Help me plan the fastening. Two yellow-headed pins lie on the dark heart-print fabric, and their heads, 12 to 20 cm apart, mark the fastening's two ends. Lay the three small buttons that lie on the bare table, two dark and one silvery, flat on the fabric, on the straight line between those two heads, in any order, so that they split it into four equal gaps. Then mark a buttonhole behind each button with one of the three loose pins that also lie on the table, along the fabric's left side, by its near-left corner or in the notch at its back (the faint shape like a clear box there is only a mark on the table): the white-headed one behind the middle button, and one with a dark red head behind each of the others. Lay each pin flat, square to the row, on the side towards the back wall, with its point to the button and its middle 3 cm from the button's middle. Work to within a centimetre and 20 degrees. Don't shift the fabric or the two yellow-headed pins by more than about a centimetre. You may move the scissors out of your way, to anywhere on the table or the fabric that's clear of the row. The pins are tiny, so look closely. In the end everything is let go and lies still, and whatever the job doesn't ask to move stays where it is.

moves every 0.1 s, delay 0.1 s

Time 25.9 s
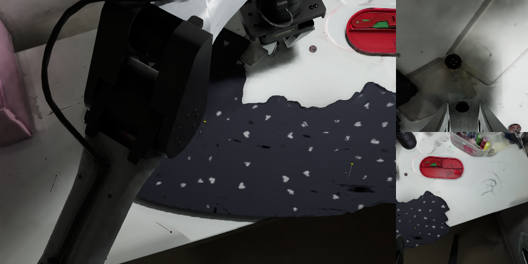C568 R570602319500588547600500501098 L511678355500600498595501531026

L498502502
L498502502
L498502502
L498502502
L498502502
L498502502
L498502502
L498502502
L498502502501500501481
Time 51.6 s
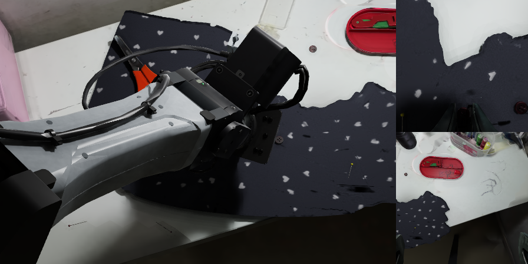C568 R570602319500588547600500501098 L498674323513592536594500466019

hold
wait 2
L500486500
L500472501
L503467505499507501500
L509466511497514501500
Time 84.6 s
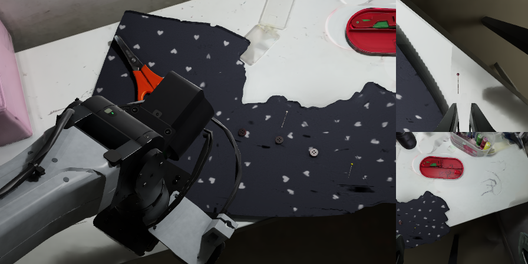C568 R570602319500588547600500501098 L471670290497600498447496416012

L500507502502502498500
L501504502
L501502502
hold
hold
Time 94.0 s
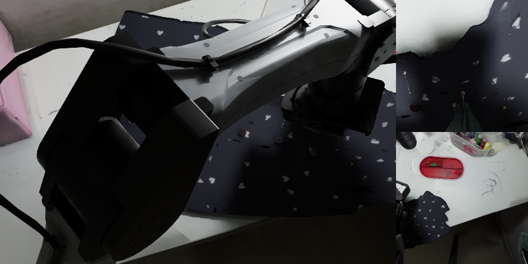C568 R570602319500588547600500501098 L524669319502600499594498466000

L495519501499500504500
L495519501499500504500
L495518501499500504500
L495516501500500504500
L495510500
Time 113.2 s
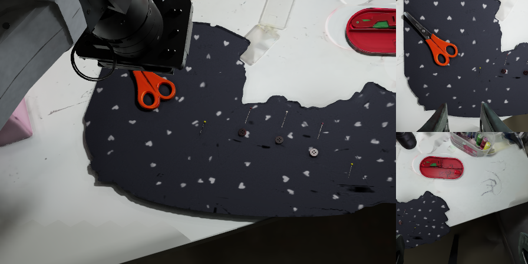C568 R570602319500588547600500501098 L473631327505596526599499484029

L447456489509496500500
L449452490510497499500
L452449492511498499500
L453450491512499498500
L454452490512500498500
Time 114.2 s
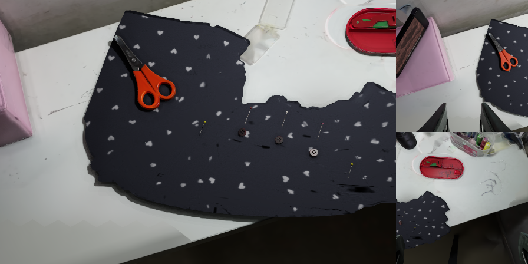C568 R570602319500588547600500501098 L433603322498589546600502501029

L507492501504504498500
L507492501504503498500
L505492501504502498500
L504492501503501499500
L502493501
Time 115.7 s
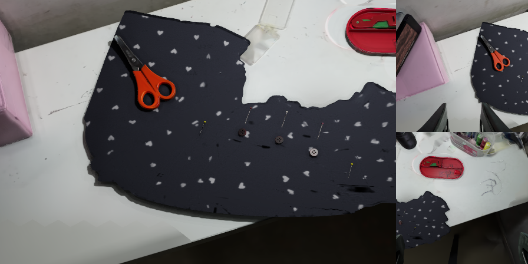C568 R570602319500588547600500501098 L436601322502587548600500497029

hold
hold
hold
hold
hold
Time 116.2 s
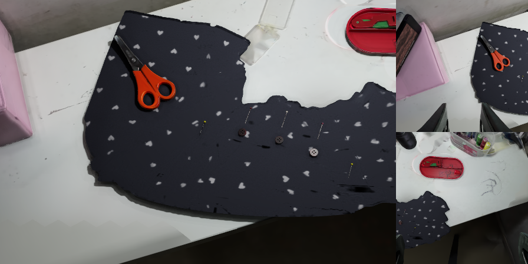C568 R570602319500588547600500501098 L436601322502587548600500497029

done
